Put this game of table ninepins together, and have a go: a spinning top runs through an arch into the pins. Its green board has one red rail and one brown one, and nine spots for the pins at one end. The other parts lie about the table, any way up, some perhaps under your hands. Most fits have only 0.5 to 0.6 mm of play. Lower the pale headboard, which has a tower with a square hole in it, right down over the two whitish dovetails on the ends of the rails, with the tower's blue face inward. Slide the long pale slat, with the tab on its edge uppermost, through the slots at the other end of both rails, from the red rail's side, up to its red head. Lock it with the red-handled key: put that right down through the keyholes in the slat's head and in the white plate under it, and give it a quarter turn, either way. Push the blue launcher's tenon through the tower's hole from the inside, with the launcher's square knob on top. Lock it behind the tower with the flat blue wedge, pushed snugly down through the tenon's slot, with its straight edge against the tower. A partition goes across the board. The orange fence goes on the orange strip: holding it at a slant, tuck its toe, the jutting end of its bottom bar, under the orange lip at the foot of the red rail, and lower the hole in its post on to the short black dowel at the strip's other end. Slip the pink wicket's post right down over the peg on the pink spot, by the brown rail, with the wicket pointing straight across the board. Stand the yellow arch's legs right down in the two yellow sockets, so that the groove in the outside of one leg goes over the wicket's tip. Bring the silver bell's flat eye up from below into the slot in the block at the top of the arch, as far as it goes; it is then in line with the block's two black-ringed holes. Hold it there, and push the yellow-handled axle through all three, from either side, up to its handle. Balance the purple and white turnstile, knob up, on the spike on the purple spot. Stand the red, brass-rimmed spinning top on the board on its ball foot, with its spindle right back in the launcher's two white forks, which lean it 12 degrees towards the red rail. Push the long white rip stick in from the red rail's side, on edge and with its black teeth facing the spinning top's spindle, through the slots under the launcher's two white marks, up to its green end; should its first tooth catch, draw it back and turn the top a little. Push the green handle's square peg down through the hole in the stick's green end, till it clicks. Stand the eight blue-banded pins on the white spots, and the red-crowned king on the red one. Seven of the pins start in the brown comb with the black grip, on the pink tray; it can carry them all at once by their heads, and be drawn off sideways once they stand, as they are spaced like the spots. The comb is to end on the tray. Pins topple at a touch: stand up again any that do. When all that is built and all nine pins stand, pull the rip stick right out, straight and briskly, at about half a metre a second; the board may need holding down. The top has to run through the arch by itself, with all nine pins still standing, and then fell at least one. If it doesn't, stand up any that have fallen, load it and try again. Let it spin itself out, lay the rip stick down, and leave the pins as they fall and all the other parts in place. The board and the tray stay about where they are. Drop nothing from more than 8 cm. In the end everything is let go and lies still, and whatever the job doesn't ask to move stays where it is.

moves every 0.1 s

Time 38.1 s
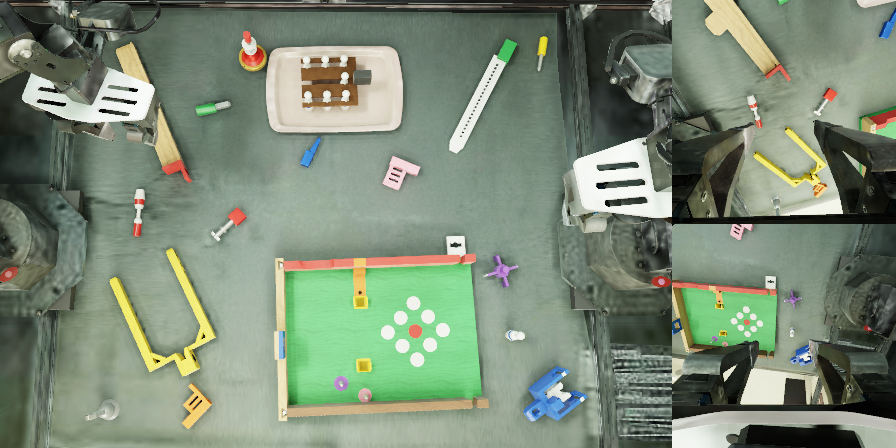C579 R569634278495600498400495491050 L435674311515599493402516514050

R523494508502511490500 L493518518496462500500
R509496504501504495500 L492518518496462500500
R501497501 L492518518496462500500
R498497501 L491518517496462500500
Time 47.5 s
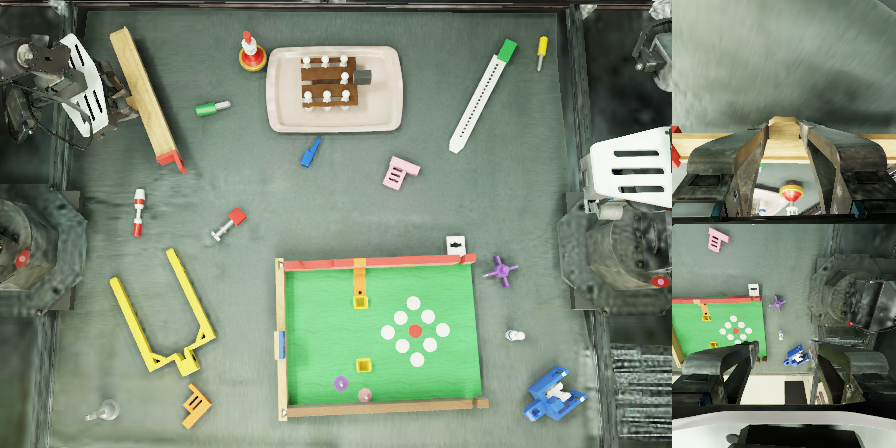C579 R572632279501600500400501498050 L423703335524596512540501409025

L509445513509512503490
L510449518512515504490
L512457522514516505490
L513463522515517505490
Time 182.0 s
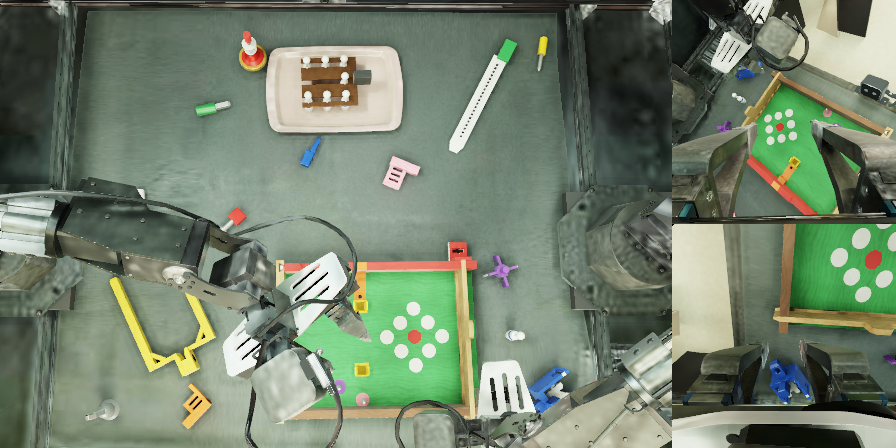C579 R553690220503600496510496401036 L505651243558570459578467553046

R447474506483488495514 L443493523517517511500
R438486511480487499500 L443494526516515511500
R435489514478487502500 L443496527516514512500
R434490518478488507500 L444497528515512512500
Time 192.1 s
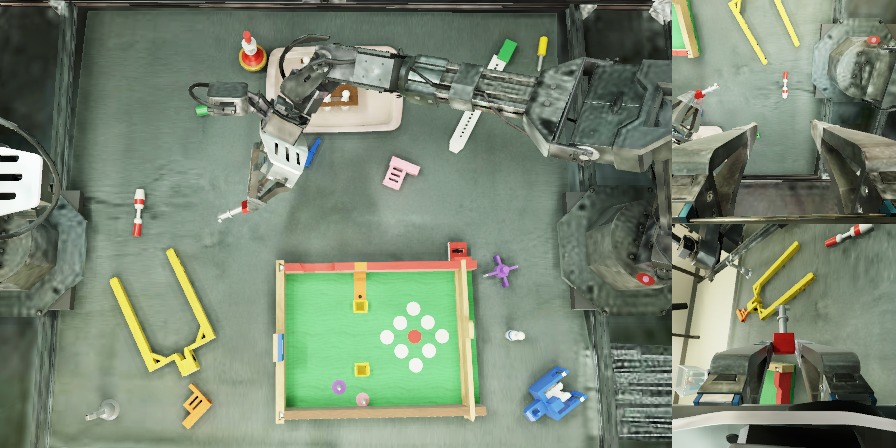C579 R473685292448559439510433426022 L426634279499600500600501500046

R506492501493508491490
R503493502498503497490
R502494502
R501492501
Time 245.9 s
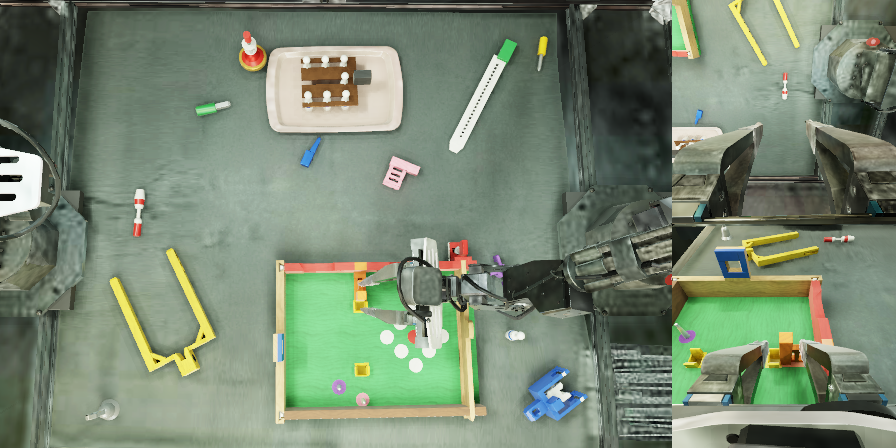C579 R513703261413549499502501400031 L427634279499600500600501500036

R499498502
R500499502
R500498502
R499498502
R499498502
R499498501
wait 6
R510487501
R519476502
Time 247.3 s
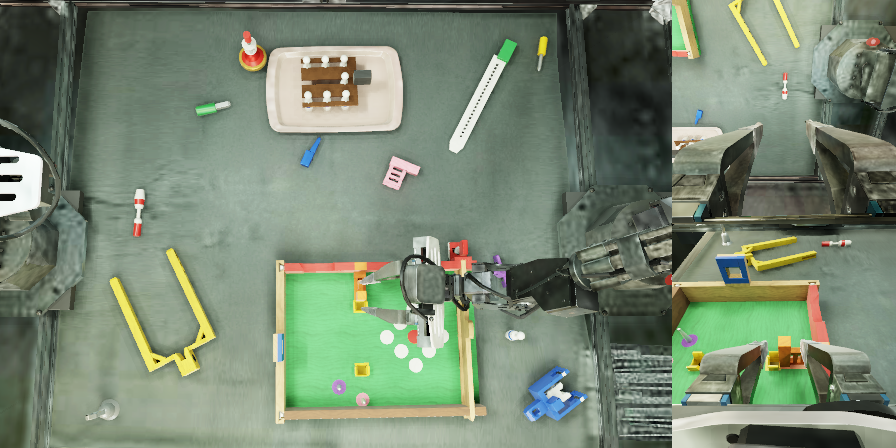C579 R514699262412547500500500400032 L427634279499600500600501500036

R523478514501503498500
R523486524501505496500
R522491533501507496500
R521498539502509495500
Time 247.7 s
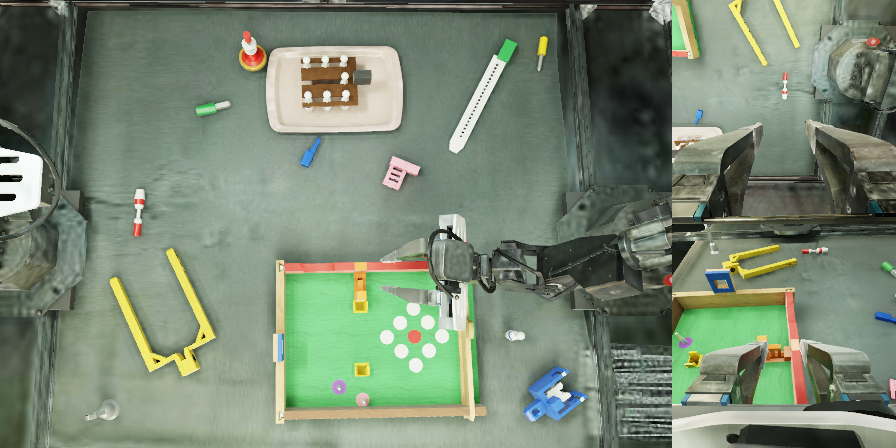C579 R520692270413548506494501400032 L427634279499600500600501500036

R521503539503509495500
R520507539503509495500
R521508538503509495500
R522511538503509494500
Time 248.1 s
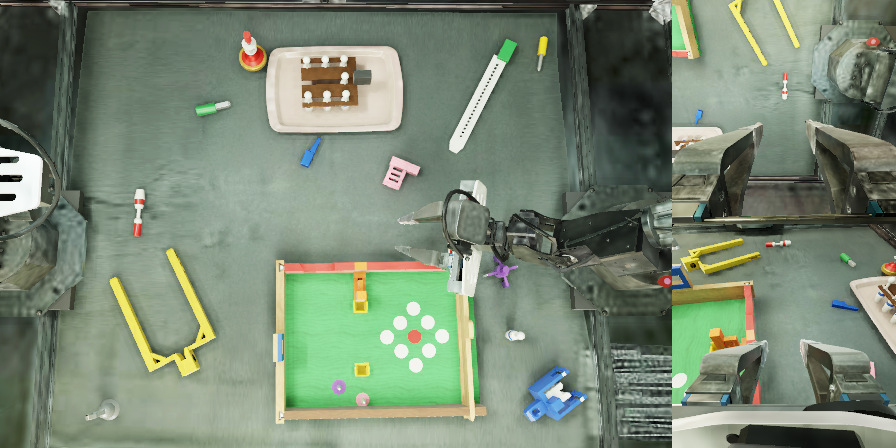C579 R526692284416551518482505402032 L427634279499600500600501500036

R522512537502509493500
R524514536502509493500
R525515535502509493500
R525515534502509493500
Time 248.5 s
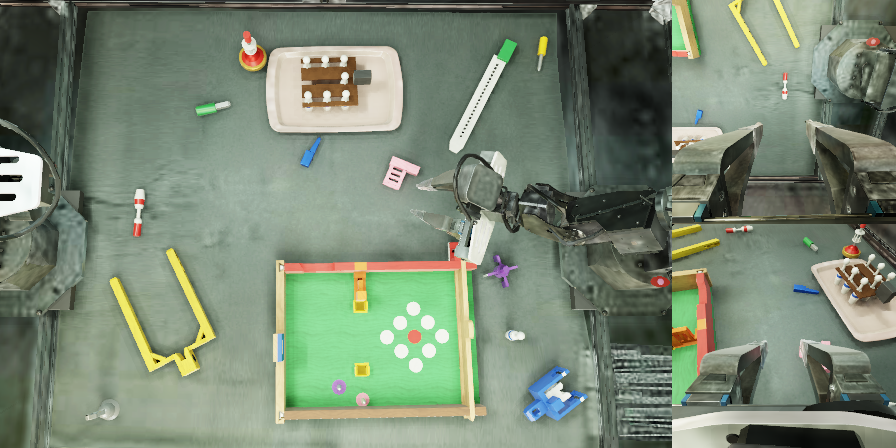C579 R533694297421555529471508405032 L427634279499600500600501500036

R524518531502508493500
R522521525502507493500
R519522520501506493500
R516520516501505493500
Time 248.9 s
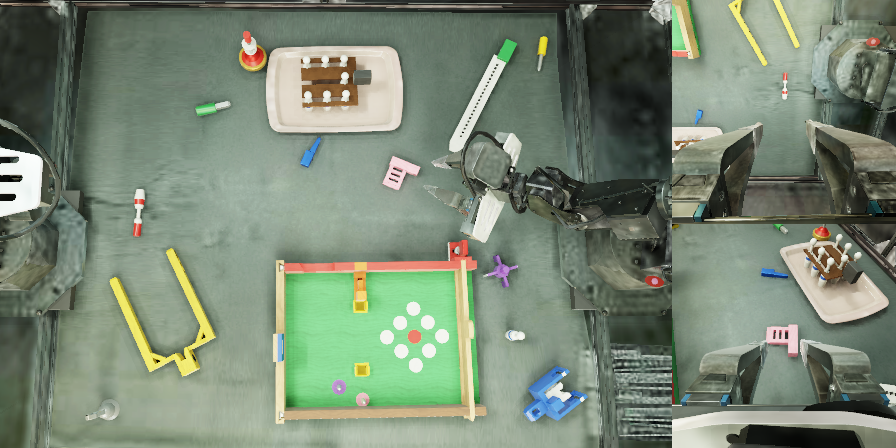C579 R539698307427558537463512408032 L427634279499600500600501500036

R513516512500504495500
R506516507500502496500
R500516504
R498515502
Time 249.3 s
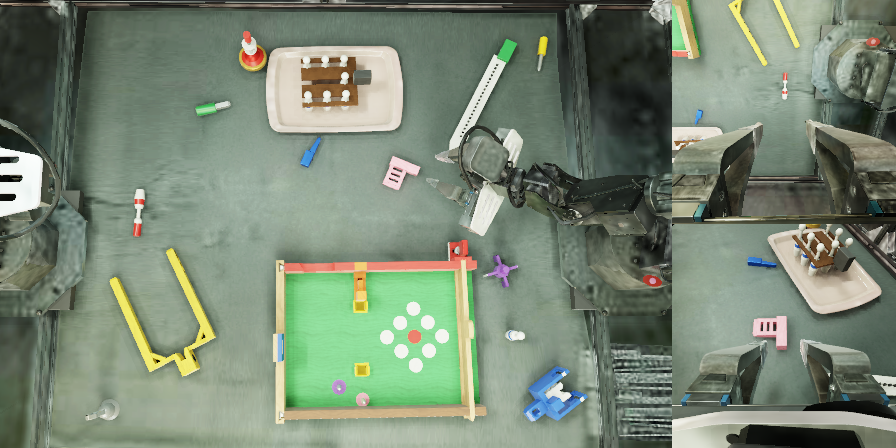C579 R541702310430559540460514409032 L427634279499600500600501500036

R496512502
R494510502500499500500
R493509503
R493508503
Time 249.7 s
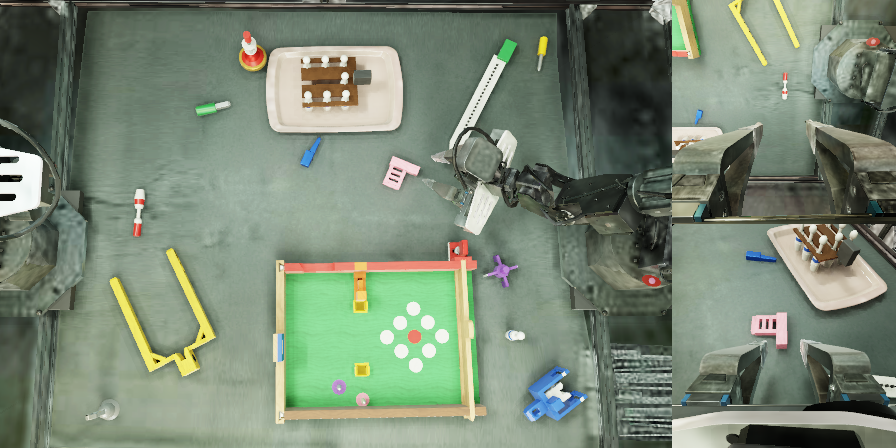C579 R540705311430559539460513409032 L427634279499600500600501500036

R494506502
R496504501
R498504501
R498503500
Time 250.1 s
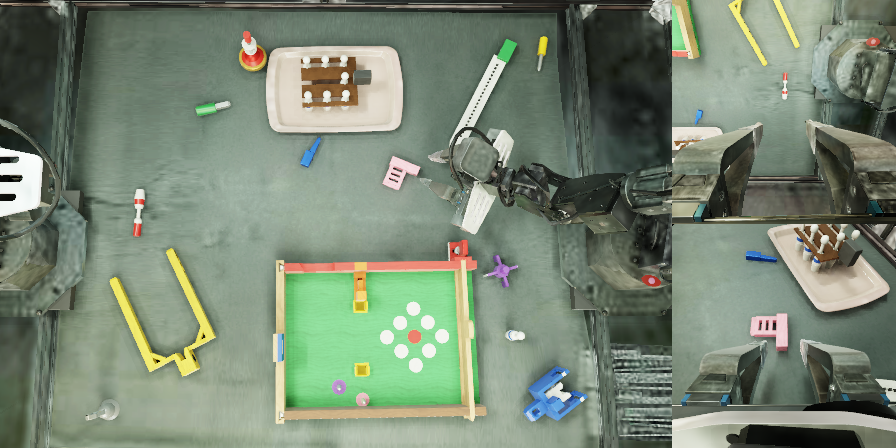C579 R539705311430559539461514409032 L427634279499600500600501500036

R498503500
R498502500
R498501500
R500502500
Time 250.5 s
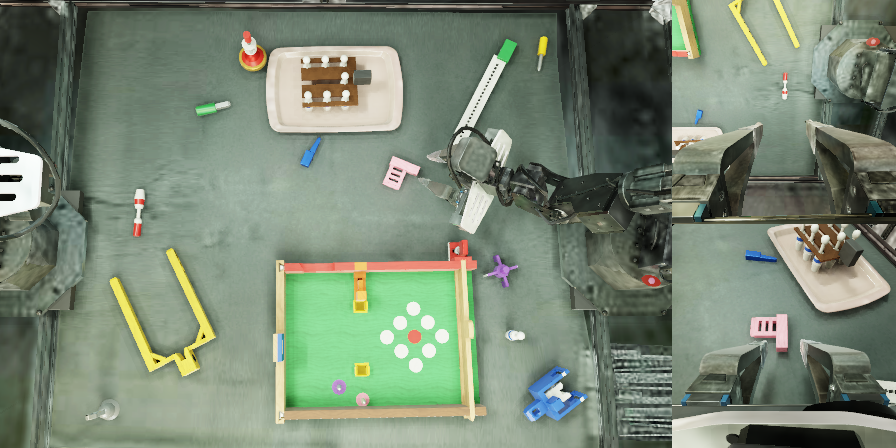C579 R538706311430559539461514409032 L427634279499600500600501500036

hold
hold
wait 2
R498504501
R496508502
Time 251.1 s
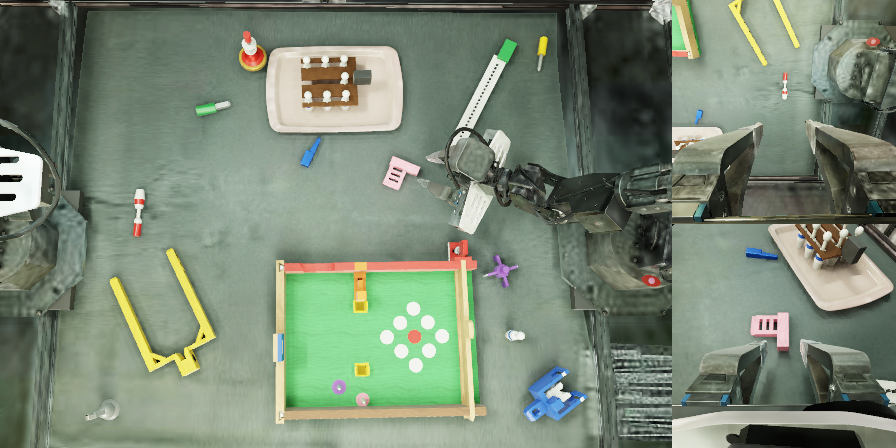C579 R538707311430560539461514409032 L427634279499600500600501500036

R496506503
R498503502
hold
hold
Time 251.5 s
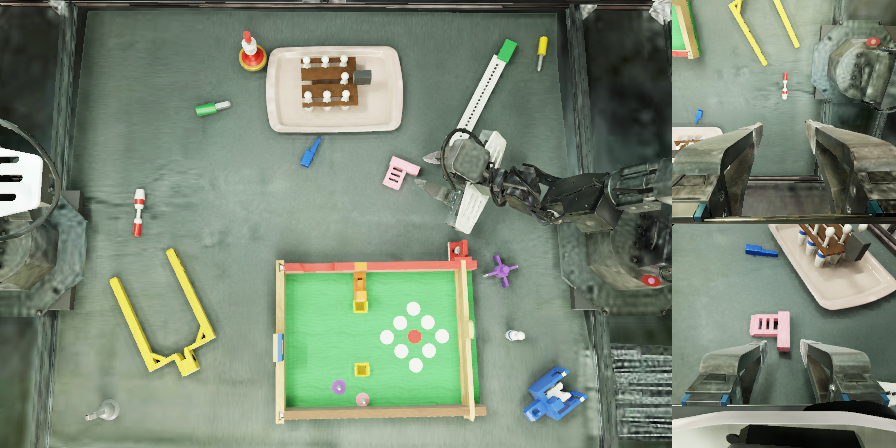C579 R537709311430560539461514409032 L427634279499600500600501500036

hold
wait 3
R499503501
R497507502
R496508502
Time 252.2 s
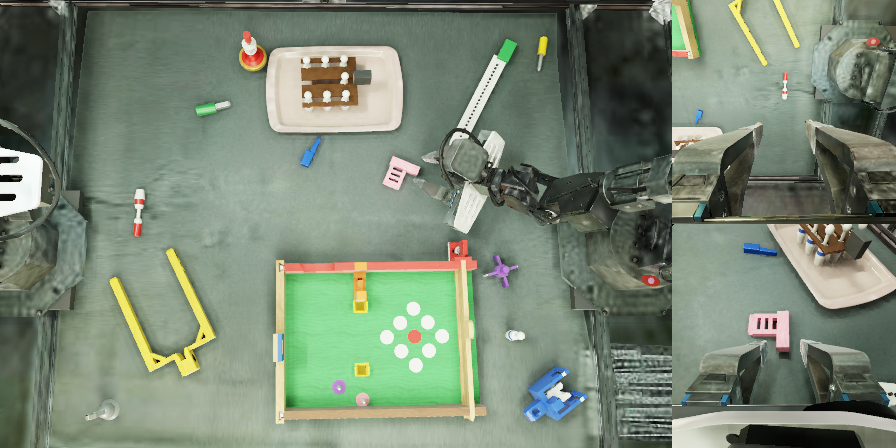C579 R537710312430560539461514409032 L427634279499600500600501500036

R496507502
R497507502
R496507502
R496507502
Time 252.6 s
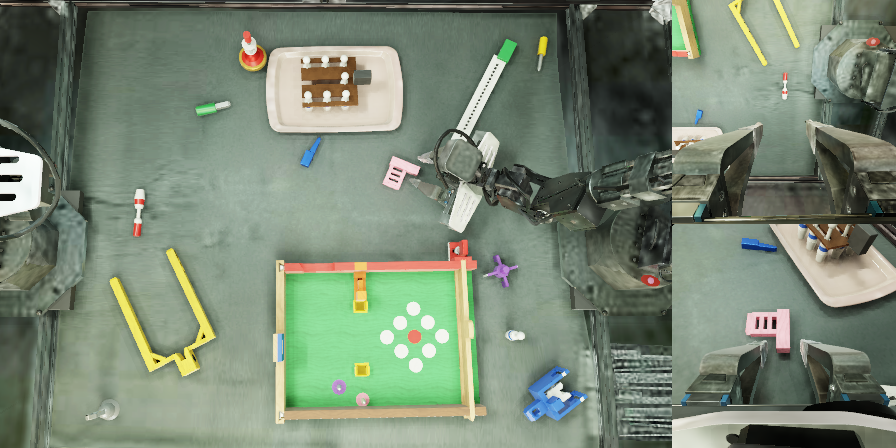C579 R536713313430560539461514409032 L427634279499600500600501500036

R497504501
R498501501
hold
hold
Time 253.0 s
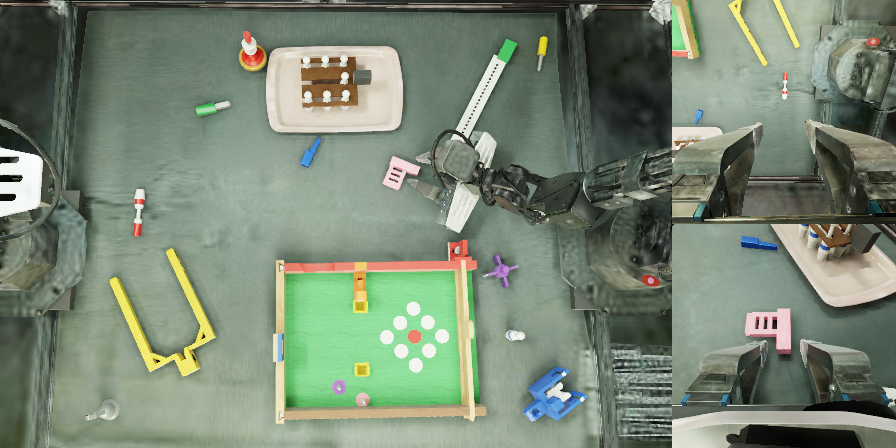C579 R535713313430560539461514409032 L427634279499600500600501500036

hold
R501500500501500500468
R501500500500500500468
R501500499500500500482
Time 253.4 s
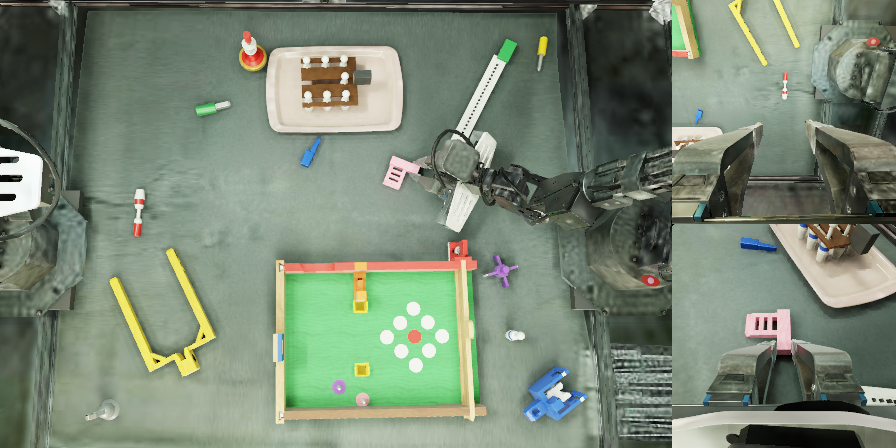C579 R535713313430559540461514409013 L427634279499600500600501500036

R500500499500500500487
R500500499500500500487
R500500499500500500487
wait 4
R499484499
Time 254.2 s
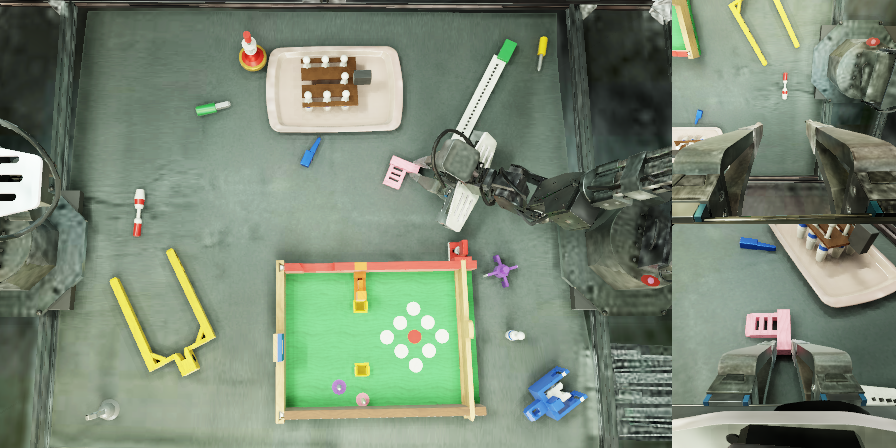C579 R535713313430560540460514409013 L427634279499600500600501500036

R497468499502499501490
R491457491504494500490
R486456484505489497490
R481463476505484496490
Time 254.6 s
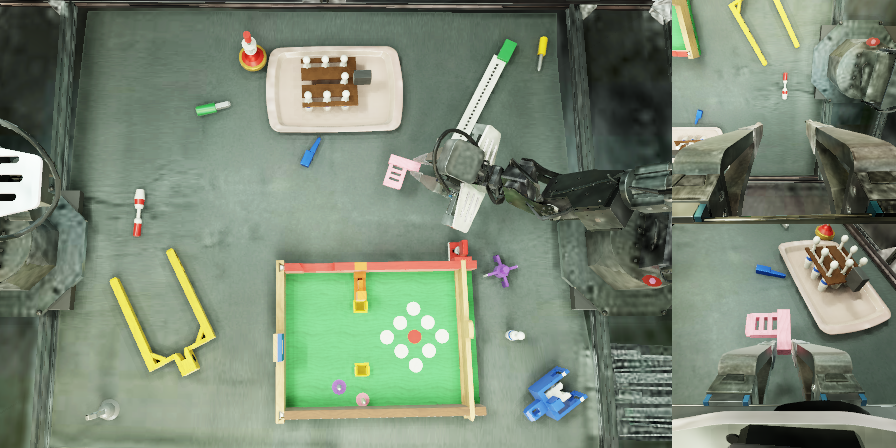C579 R533700309428559536470521407013 L427634279499600500600501500036

R479469473505481496490
R480476471506480496490
R481479471507480497490
R482482472508481497490
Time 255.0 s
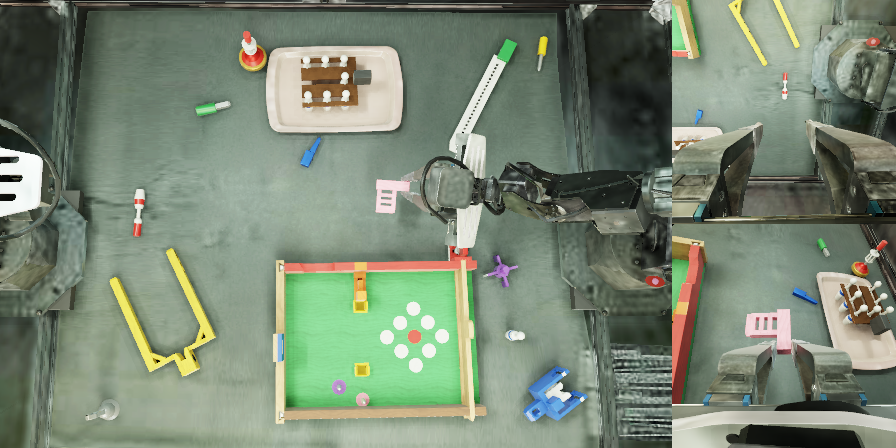C579 R527692299424561523495530405013 L427634279499600500600501500036

R482482472508480497490
R484484471508481497490
R485485472509481497490
R486485472509481498490
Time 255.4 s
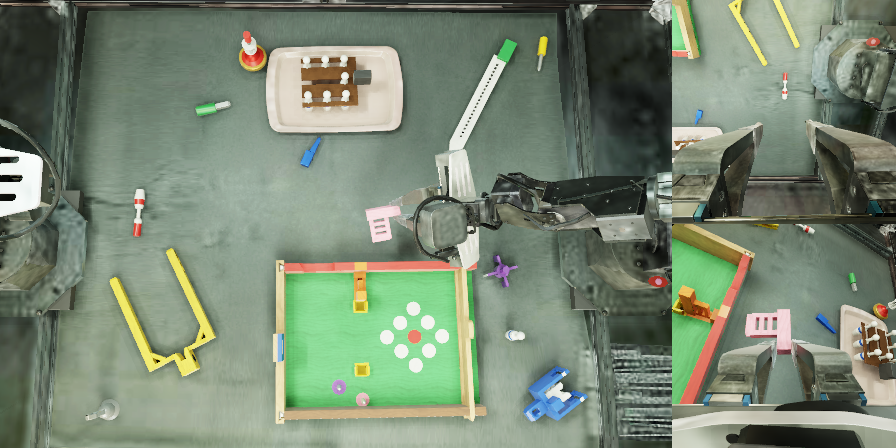C579 R523688290423563511521541411013 L427634279499600500600501500036

R487485472508481498490
R488486473509482498490
R489487473510481498490
R491493473511481497490
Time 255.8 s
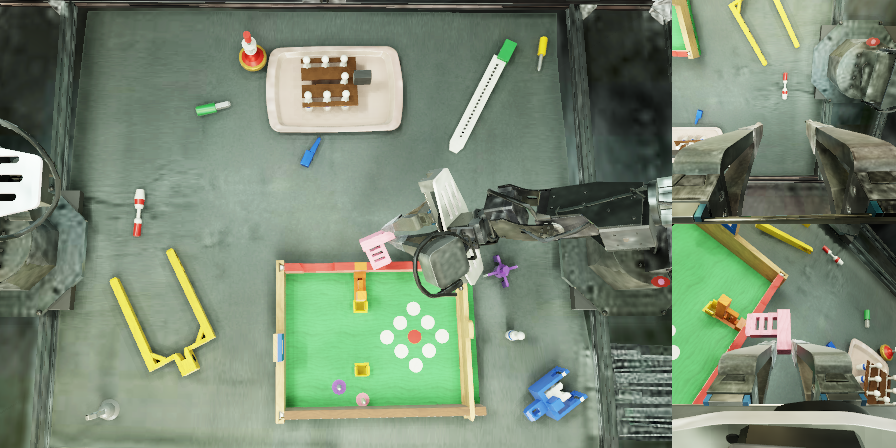C579 R521685280424564500542549424013 L427634279499600500600501500036

R491497473511481496490
R492497474511482496490
R493494475512482497490
R493493476512481498490
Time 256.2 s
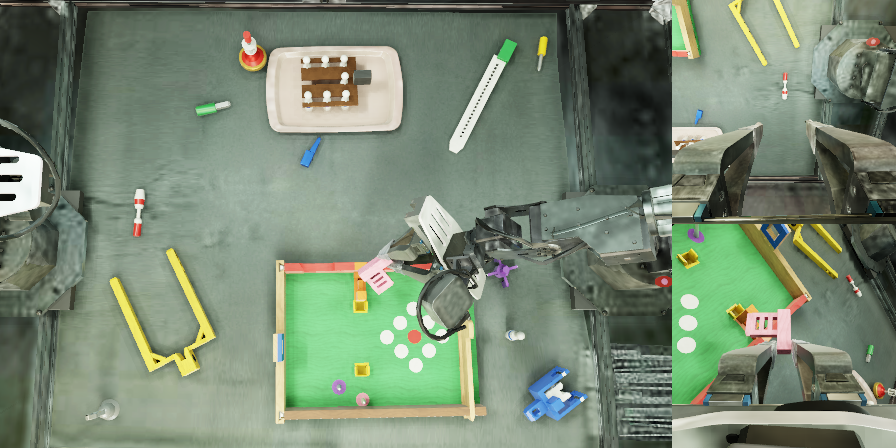C579 R519685272427568492560557444013 L427634279499600500600501500036

R494493476512481498490
R494494477511482498490
R495494477511482499490
R495495478512483499490
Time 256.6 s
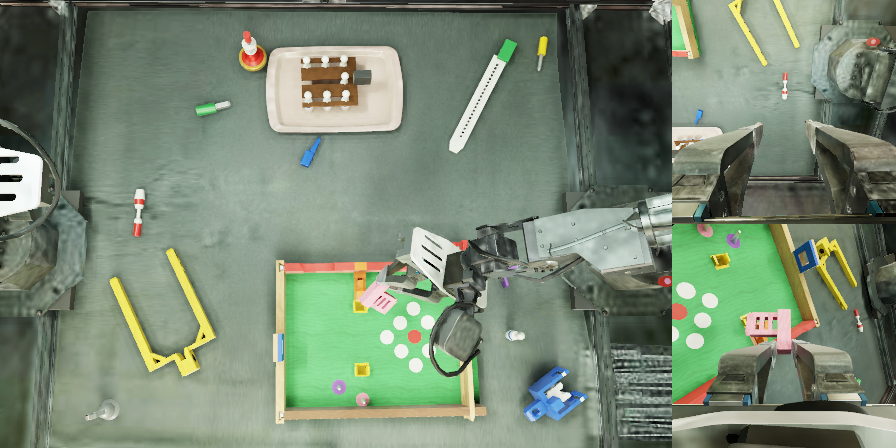C579 R519684264432571486572562468013 L427634279499600500600501500036

R495495478512483499490
R495495478512482499490
R496494479512482500490
R497495480512483500490
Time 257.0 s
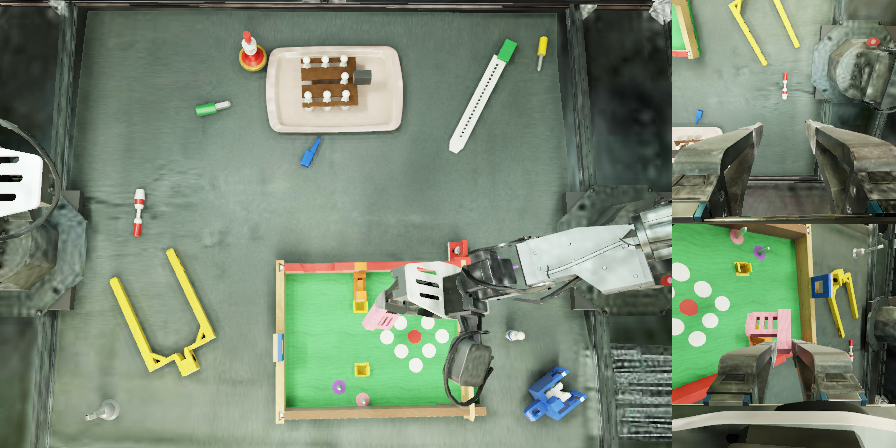C579 R518683256436575482576564495013 L427634279499600500600501500036

R497496480513483500490
R496496481513483500490
R496496481513483500490
R497497482513483500490
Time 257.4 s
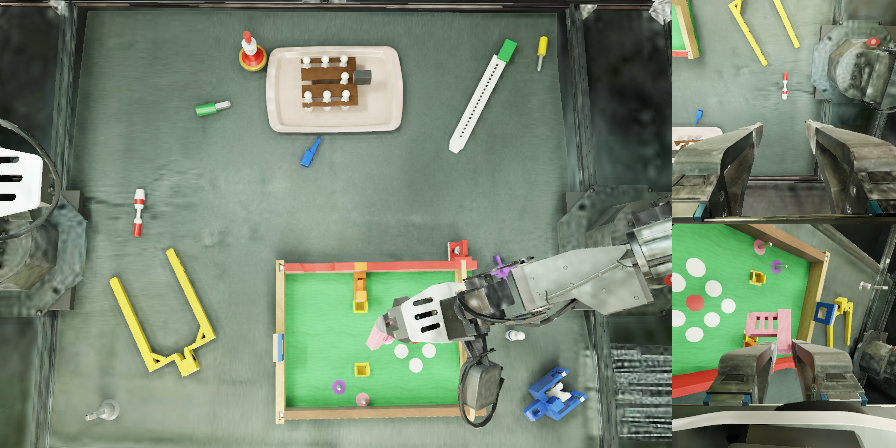C579 R518683250440578481574563522013 L427634279499600500600501500036

R497497482514483500490
R496497483514483501490
R496497483514483501490
R496497484514484501490
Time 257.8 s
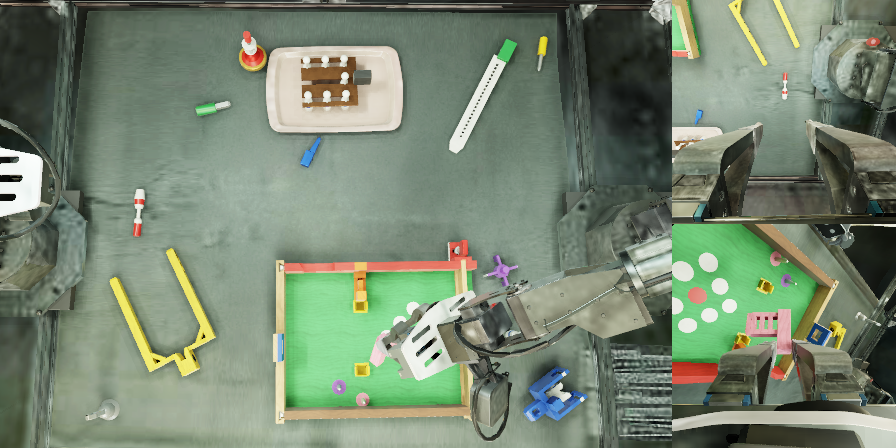C579 R518683244444581482566557548013 L427634279499600500600501500036

R496497484514484501490
R496498484514484502490
R496497485514484502490
R496497484515484502490
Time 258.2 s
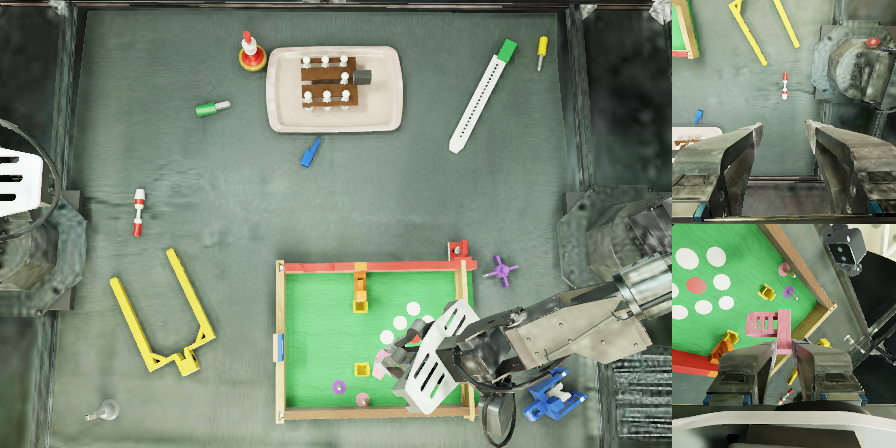C579 R518684239445583485553548570013 L427634279499600500600501500036

R495497485515484502490
R495498485515484503490
R494498485515484503490
R494498485515484503490
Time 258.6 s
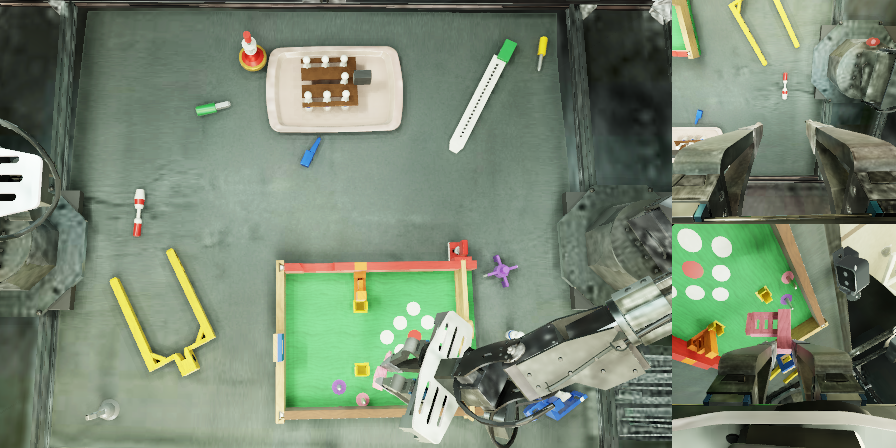C579 R517684234446583489536534587013 L427634279499600500600501500036

R494498485515484503490
R493498484515485504490
R493499484516485504490
R493500483516484505490
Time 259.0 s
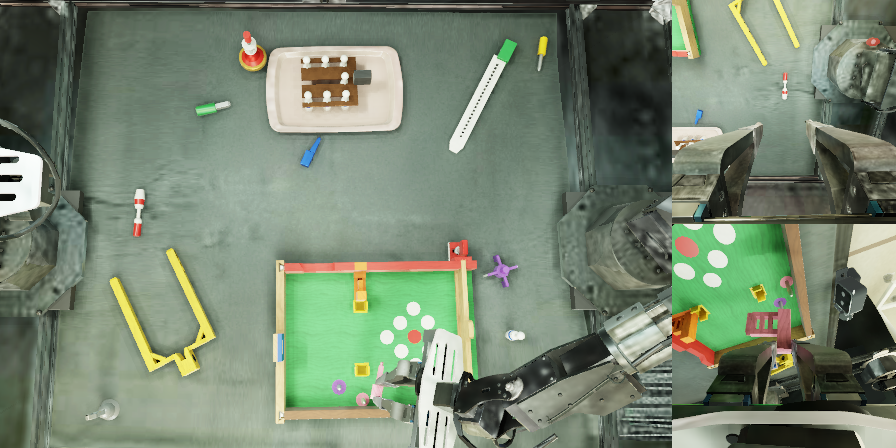C579 R516686228444583494517518597013 L427634279499600500600501500036

R493501482516484505490
R492505485514486505490
R492507488512489504490
R492506491509492504490
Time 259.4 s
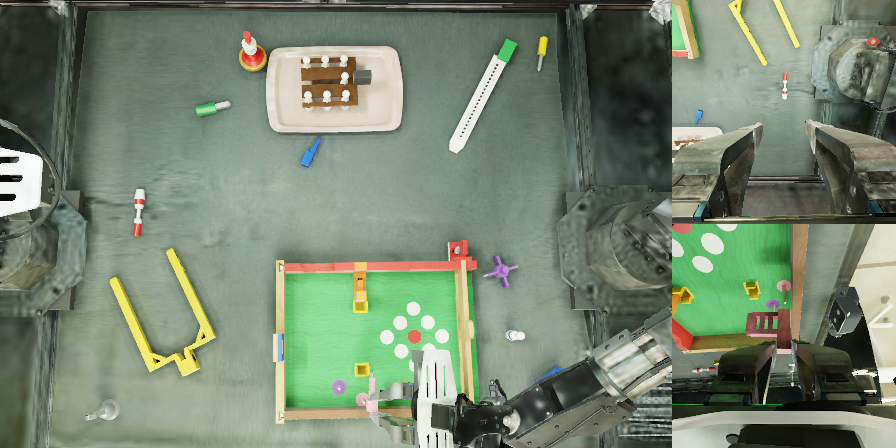C579 R514689224442581498501503600013 L427634279499600500600501500036

R494505495506495503490
R495503497502498502490
R496503499
R498505500
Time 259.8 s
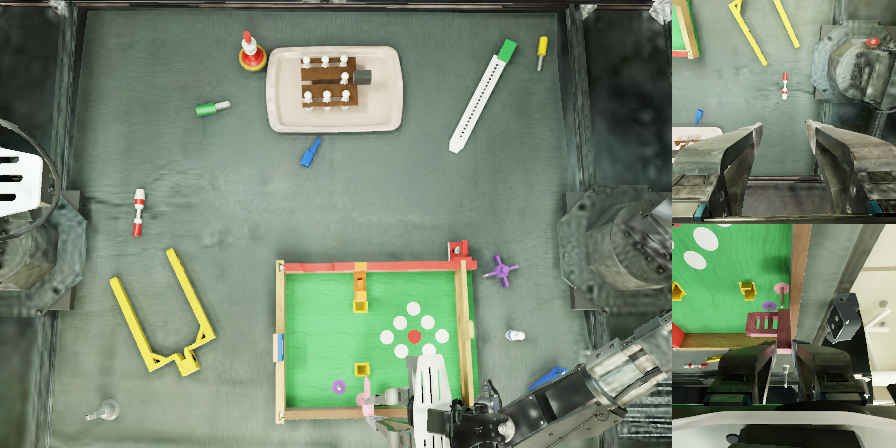C579 R513692222440580498497500600013 L427634279499600500600501500036

R499506501
R499506502
R500505503
R501502503
